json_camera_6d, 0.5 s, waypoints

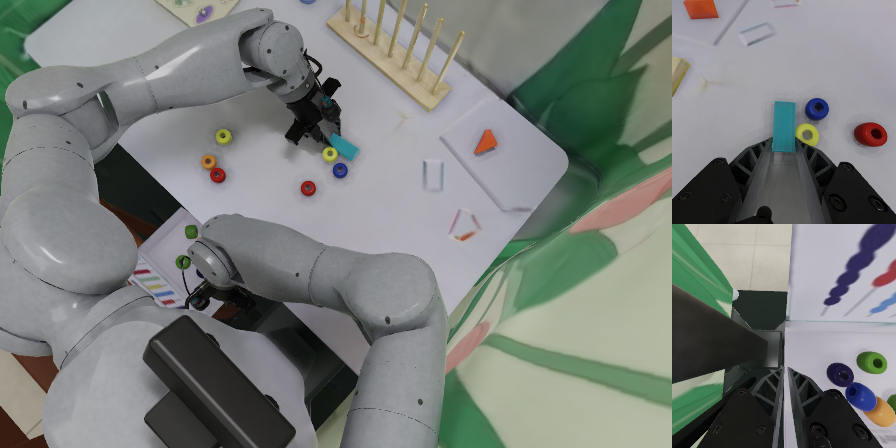R -224 144 991, -23 41 88, -73 -67 12, 3. L -9 -169 980, 42 43 80, -56 81 -14, 26. Camera 958, 0 -18 -98
{"right": {"position": [-0.224, 0.144, 0.991], "rotation": [-0.642, 0.616, -0.456, -0.732, -0.670, 0.125], "gripper": 0.003}, "left": {"position": [-0.009, -0.169, 0.980], "rotation": [0.713, 0.390, -0.582, -0.563, 0.813, -0.145], "gripper": 0.026}}

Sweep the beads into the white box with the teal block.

{"right": {"position": [-0.224, 0.144, 0.991], "rotation": [-0.643, 0.616, -0.455, -0.731, -0.671, 0.126], "gripper": 0.000}, "left": {"position": [-0.040, -0.095, 0.968], "rotation": [0.369, 0.682, -0.631, -0.907, 0.413, -0.084], "gripper": 0.019}}
